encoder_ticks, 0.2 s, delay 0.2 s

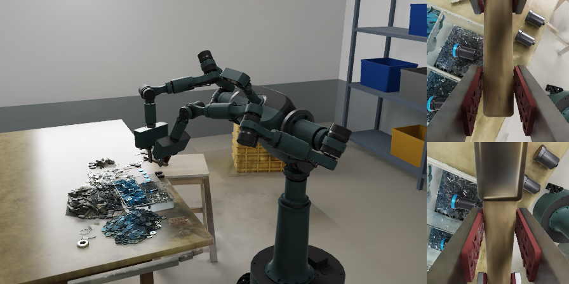R joints 75 125 51 62 51 82 62, 700 -183 114, -1 0 -100, -95 -30 1, 21. L joints -69 108 21 -60 -131 50 4, 681 -121 113, 15 -48 -86, -96 -30 0, 21. Base. Camera 1360 1426 817, -48 -81 -34, -86 51 0
2907,3466,2629,2748,2628,2979,2752,21,1267,3278,2292,1362,552,2615,2098,21,0,0,2048

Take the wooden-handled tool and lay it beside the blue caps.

2907,3466,2629,2747,2628,2979,2751,52,1267,3278,2292,1362,552,2615,2099,0,0,0,2048
